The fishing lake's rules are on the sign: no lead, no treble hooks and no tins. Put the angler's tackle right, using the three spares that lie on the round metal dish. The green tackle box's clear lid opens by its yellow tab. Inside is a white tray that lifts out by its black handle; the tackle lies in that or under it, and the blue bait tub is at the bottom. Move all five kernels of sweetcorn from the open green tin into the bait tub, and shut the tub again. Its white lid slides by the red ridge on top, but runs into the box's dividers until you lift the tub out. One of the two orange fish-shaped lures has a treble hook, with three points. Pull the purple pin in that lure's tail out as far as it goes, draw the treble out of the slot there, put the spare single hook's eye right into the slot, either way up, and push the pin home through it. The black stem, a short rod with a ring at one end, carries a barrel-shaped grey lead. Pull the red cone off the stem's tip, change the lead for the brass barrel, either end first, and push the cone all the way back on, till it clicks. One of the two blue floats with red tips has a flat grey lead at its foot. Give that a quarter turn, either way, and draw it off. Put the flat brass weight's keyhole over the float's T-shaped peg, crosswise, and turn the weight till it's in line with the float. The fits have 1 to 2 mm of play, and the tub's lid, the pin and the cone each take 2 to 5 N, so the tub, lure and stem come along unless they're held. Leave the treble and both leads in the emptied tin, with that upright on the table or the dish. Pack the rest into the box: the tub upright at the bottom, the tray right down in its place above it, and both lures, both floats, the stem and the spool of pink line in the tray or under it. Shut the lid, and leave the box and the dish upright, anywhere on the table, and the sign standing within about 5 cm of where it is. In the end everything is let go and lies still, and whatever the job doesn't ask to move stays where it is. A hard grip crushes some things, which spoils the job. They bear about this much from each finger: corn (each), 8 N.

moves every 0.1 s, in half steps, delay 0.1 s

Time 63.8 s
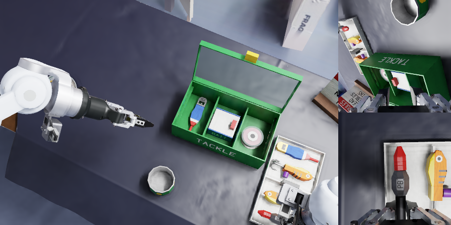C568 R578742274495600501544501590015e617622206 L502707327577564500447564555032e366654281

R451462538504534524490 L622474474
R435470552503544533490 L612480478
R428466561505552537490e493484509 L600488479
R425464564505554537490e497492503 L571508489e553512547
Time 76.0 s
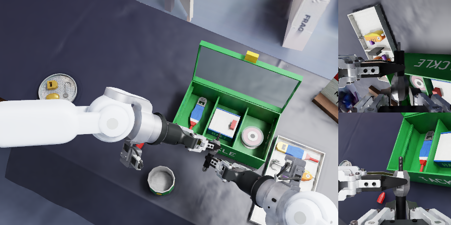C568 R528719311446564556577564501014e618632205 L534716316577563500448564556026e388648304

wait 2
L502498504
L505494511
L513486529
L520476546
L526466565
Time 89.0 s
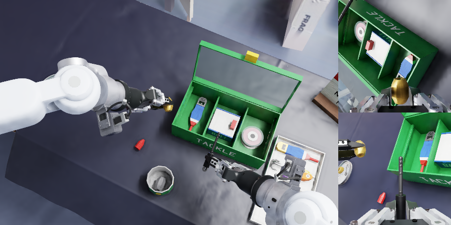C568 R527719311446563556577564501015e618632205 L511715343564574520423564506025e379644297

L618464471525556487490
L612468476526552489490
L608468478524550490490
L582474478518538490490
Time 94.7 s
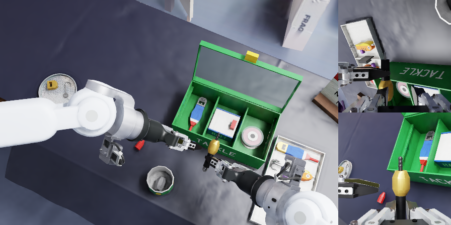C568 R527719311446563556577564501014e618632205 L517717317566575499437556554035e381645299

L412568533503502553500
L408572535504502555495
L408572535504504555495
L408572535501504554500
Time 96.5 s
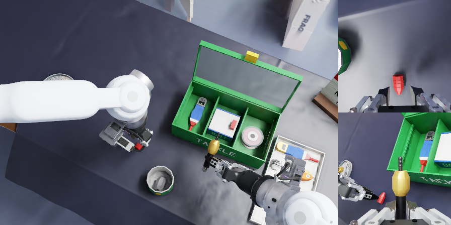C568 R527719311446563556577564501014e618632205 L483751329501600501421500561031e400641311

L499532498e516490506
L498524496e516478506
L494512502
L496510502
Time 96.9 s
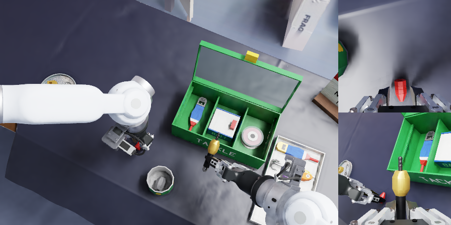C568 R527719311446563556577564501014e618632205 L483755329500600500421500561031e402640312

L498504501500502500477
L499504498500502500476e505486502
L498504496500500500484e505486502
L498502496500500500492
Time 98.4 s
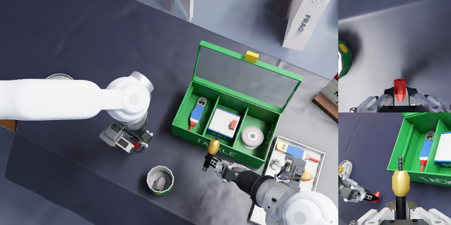C568 R527719311446563556577564501015e618632205 L487744328507600499421506561017e400634311

L586428513501498462490
L599428512500496459490
L606424514501496456490
L608424513500496454490
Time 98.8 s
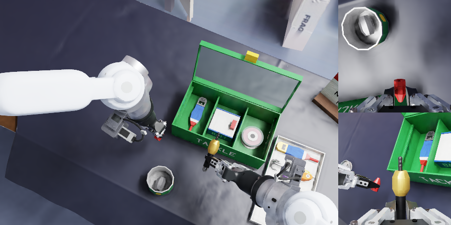C568 R527719311446563556577564501015e618632205 L507730330536593499425529559017e397632309

L604428510498496455490
L605426512498496455490e497506499
L604426514500496454490e503506501
L596432516500496459490
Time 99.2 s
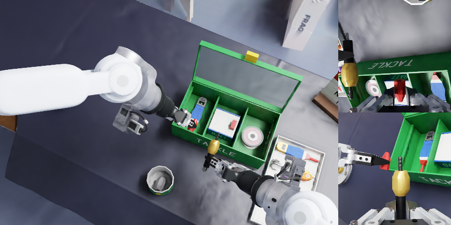C568 R527719311446563556577564501015e618632205 L526717332561579499435550557017e396634309

L592436511499496461490
L566456502501498471490
L543472493500498480490
L516494476500500489490
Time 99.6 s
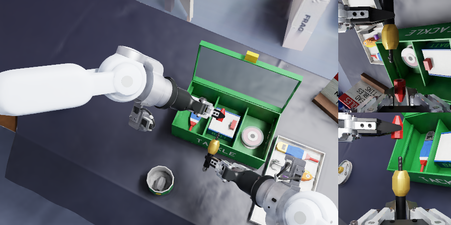C568 R527719311446563556577564501015e618632205 L540708332576564500446564555017e396637309

L498506464
L493506475
L498502490
hold
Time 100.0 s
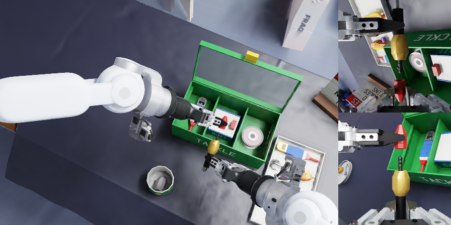C568 R527719311446563556577564501015e618632205 L539709328577564499447564556017e395638309

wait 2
L497502499497498499490
L496504495496496500490
L494506492
L496504491
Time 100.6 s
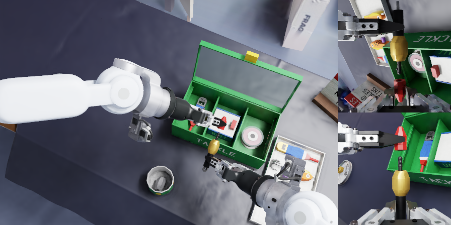C568 R527719311446563556577564501015e618632205 L538710327577564500446565553017e395638308

L496506491
L498504490
L495506489
L495506489
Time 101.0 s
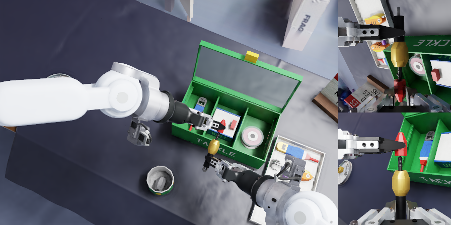C568 R527719311446563556577564501015e618632205 L538711326577563500446565553017e394639308

L494508485
L493508483
L492508482
L493510483
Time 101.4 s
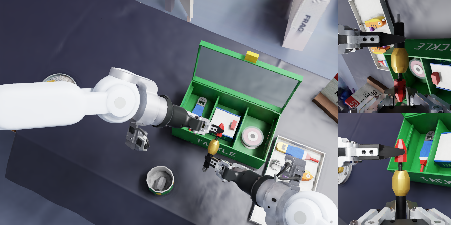C568 R527719311446563556577564501015e618632205 L537712324577563500447565554017e392639307

L495512483
L495510483
L493508483
L494510481
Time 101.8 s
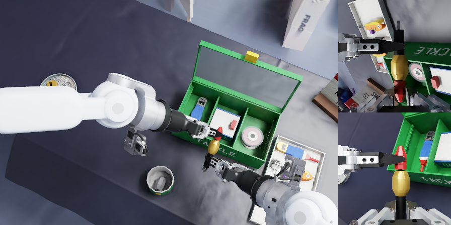C568 R527719310446563555577564501015e618632205 L536712322578563501446565554017e392640307

L495510483
L497508484
R503500503 L497508484
R503500503 L497508484
R503498503 L497508484
R503498503 L497508484
R503498503 L498508486
R503498503 L498508486
R504498505 L501504493
R503498503 L503500501
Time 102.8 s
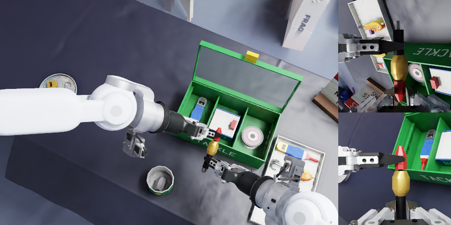C568 R527719310446564555577564501015e618632205 L536713322578563501446565553017e391640307

R503498503 L503500501496502502514
R502498504 L502498499498500501514
L500498500500500500512
R495504493 L502496504
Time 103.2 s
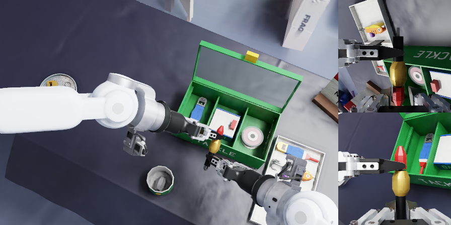C568 R528719311447563556577564501015e618632205 L536713321577564499446566553029e392640307

R495504493 L502496506
R496502495 L501496506
R497502497 L500496504
L502496504
L502498504
L486484502
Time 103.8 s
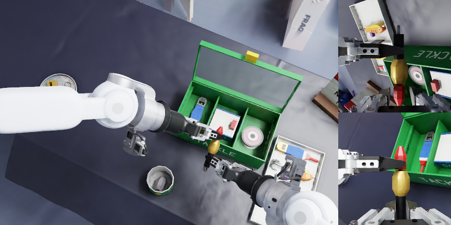C568 R528719311446563556577564501015e618632205 L535713322577564499446566553029e390639306

L472472501
R514506487499490492490 L451464503499502494500
R531512476497478484490 L438464503498506490500
R565518468499466472490 L411482512493514473500
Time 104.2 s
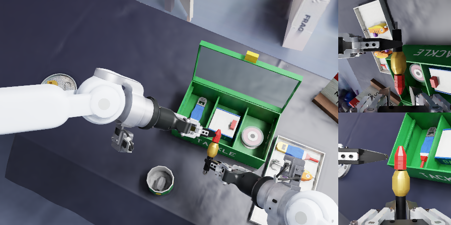C568 R529720307445567550580560507015e618630204 L527707322579561497450568554029e383639300

R583524460498456464490 L398496515490522456500
R592526456496452460490 L372522531485522454508
R594524455498450460490 L367524529483524451508
R593526454498448460490 L365524531482524449506e505544502
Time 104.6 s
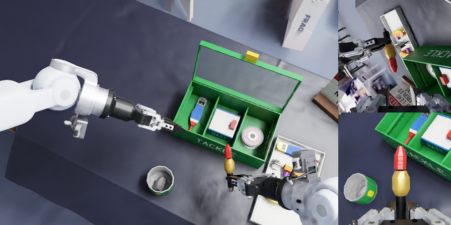C568 R547727295453584526584534542015e617624203 L505704324593526475491584554036e374645293

R593526452496448460490 L361528531485526450500e526556521
R590526451496448460490 L386526529487520460500
R591528448498448460490 L413524526492514471500
R588528447498448460490e473432524 L458522518497506488500
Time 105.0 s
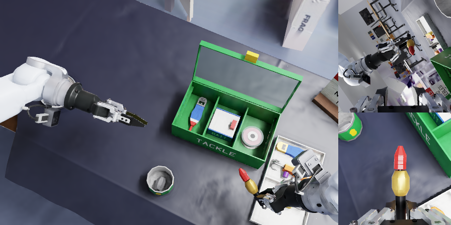C568 R563732285469595511570515569015e615616205 L486706327592500461520586547037e377651295

R587526443496448460490e467424529 L488514507
R579524447495452463490
R570524450497458467490
R542528467498472479490
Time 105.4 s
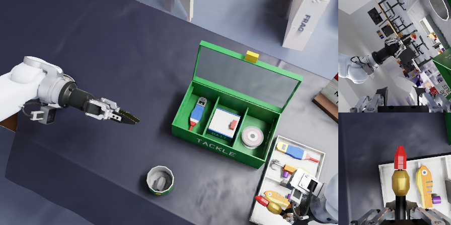C568 R580737275495600502542501591015e610606211 L485707329592499461521586547037e379654297

R520534481498486490490e482480534
R508522494498496496490e484484529 Le495508493
R507508495 Le495508493
R505500502
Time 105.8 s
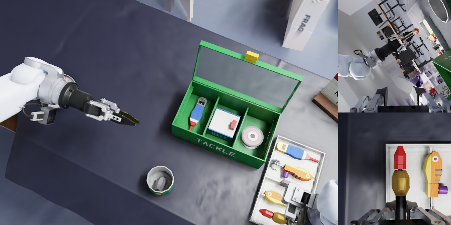C568 R581741273498600500538501592015e608603214 L485708328592499461521586546037e379654296

R505500502
R505500502
R505500502
R503500503
hold
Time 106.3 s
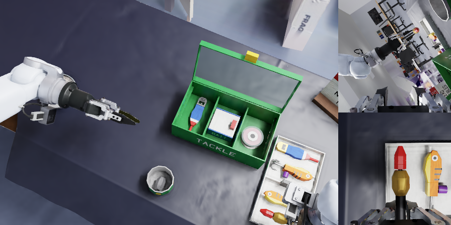C568 R581741273498600500539500592015e608603214 L485707328592499461521586547037e379655296

hold
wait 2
R501522502502500506490
R502544504507500510490
R504556498503502507490
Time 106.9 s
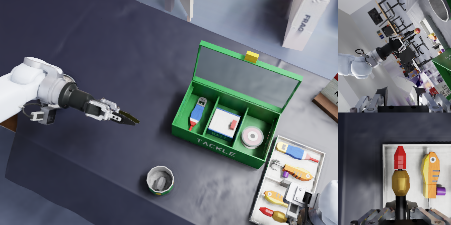C568 R581745274494600503538499592015e609605215 L485707328592499461521586547037e379655296

R502554495e500522530
R499536498e494508531
R501522497
R499514498
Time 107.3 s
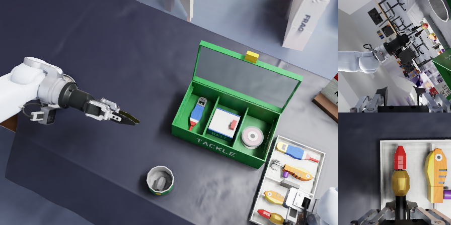C568 R582753274493600503539500592015e609609218 L485707328592499461521586547037e379655296

R499512498
R498506501
Re495494509
Re495494509
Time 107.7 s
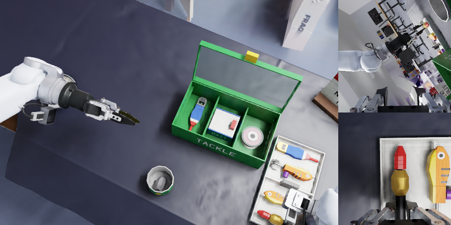C568 R582754274493600503539500592015e609610219 L485707328592499461521586547037e379655296

hold
hold
hold
R499500498500500500516
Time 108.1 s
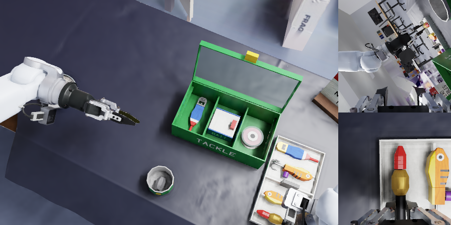C568 R582754274493600503539500592015e609609220 L485707328592499461521586547037e379655296

R499500498500500500516
R499500498500500500513
hold
hold
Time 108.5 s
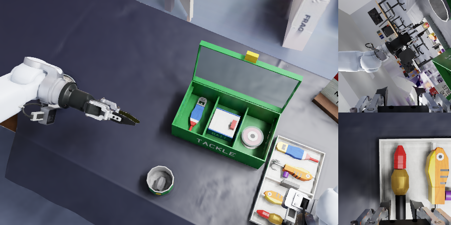C568 R582754274493600503539500592029e609608219 L485707328592499461521586547037e379655296

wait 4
R502484499
R502466499
R502442504
R500428504502502499500
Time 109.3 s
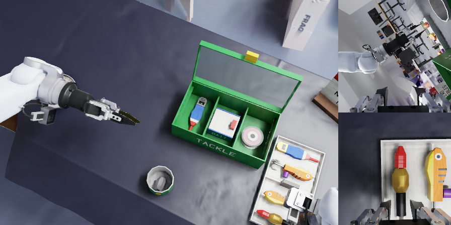C568 R582748273493600503539500592029e609606216 L485707328592499461521586547037e379655296

R484432529510516502500
R465442545517526508500
R446444571524536511500e501490476
R435444587527544512500e500496489
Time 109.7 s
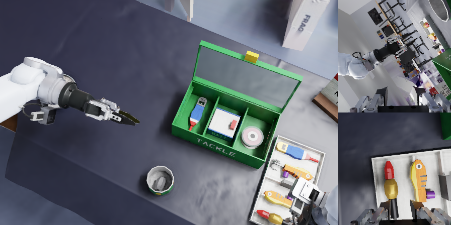C568 R576735282490598516557493582029e609603210 L485707328592499461521586547037e379655296

R430456591526546511500
R423468594527548512500
R417482592519548514500
R418490594515548515500e474508592
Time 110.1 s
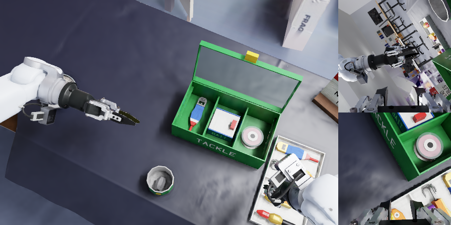C568 R563728301493593536583486554029e608606215 L485707328592499461521586547037e379655296

R421496599508550514500e454496615
R427500599501552513500
R423500605494552516513
R424502607488550518513
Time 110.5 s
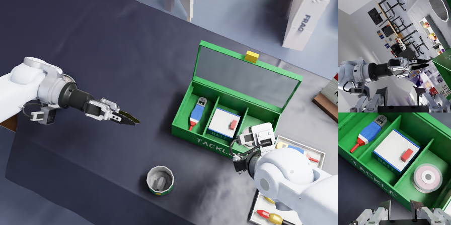C568 R545729322497593536599498513036e597609239 L485707328592499461521586547037e379655296

R428508611486550517509
R430516610482550519500
R433528603482548519500e456616586
R438534600484546518500e485700563
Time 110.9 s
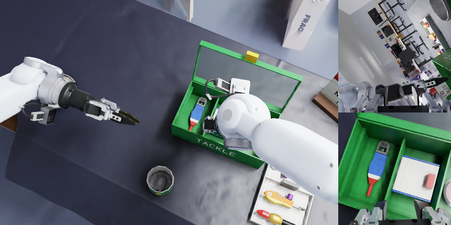C568 R532733341498597524597507479041e586624257 L485707328592499461521586547037e379655296

R442536573484538520500
R452526555488528518500
R477510534495514509500
R490504513500506504500e493528503
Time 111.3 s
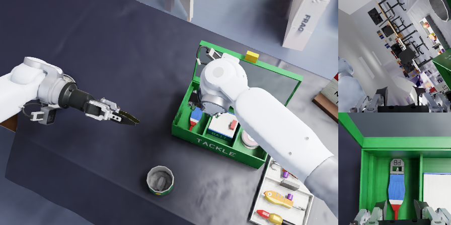C568 R525738350493598518592513463041e583645263 L485707328592499461521586547037e379655296

R499498503e501512497
hold
hold
hold
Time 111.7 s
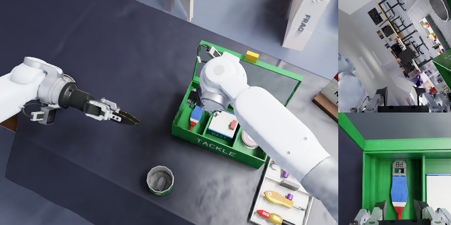C568 R525738350493598518592513462041e581648264 L485707328592499461521586547037e379655296

hold
R497522508
R497544512498498501500
R498562512e481572502
R503568512e481586497
R492552506
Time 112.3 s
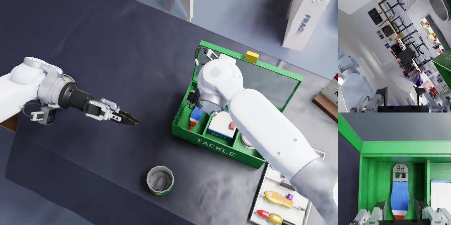C568 R525749352493598518592513464041e579655264 L485707328592499461521586547037e379655296

R493532505
R501516506
R501512502e498528494
R502506499500500500478e499526494
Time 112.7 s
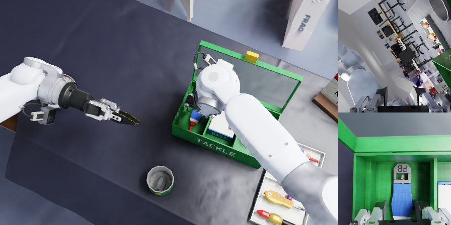C568 R524753353493598518592513463041e577662264 L485707328592499461521586547037e379655296

R497504499501502502478
R500500500500500500484
R500500500500500500488
R500500500500500500488
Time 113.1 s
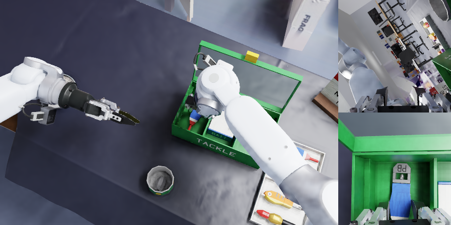C568 R524753353493598518592514463032e577664264 L485707328592499461521586547037e379655296

R500500500500500500488
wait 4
R500480500
R500460500
R500428504
R500410504e512482497
